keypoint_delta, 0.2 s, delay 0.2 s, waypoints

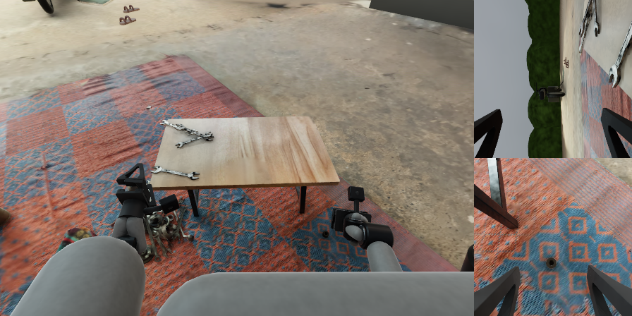R 360 715 411, 11 74 66, 99 0 -16, 59. L -263 512 417, -3 0 100, 0 100 0, 89. Base. Camera 913, 0 72 69, 100 0 0

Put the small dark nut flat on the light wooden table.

R499542500497501500507499500 L500542500499500500501500500 B499500500
